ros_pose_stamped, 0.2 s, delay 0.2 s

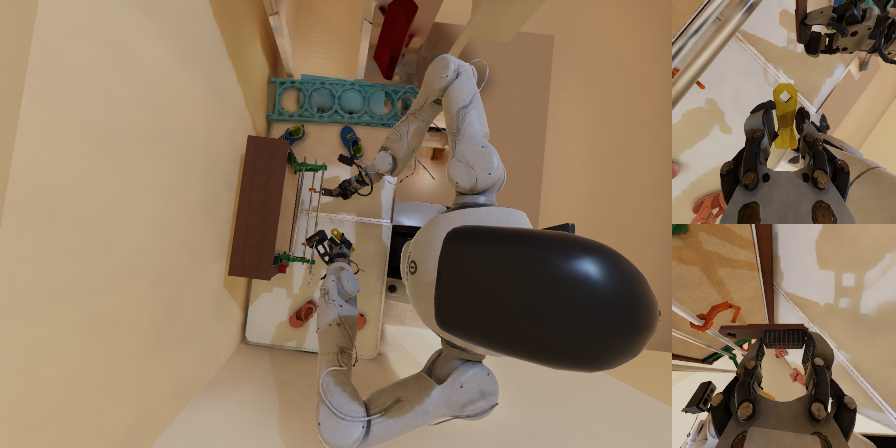R 336 -225 109, 71 41 -57, -59 -9 -80, 55. L 308 -42 212, 6 -58 -82, -69 -61 38, 26. Camera 323 -55 1189, 1 -4 -100, -99 -12 0
right_pose: {position: {x: 0.3364, y: -0.2251, z: 0.1086}, orientation: {x: -0.715, y: 0.524, z: -0.186, w: 0.424}}
right_gripper: {position: 0.0548}
left_pose: {position: {x: 0.3082, y: -0.0417, z: 0.2123}, orientation: {x: 0.888, y: -0.346, z: 0.139, w: 0.270}}
left_gripper: {position: 0.0257}

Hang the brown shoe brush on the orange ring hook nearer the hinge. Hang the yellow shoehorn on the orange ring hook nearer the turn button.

right_pose: {position: {x: 0.3364, y: -0.2250, z: 0.1083}, orientation: {x: -0.715, y: 0.523, z: -0.185, w: 0.425}}
right_gripper: {position: 0.0303}
left_pose: {position: {x: 0.3211, y: -0.0465, z: 0.2009}, orientation: {x: 0.896, y: -0.278, z: 0.259, w: 0.230}}
left_gripper: {position: 0.0046}
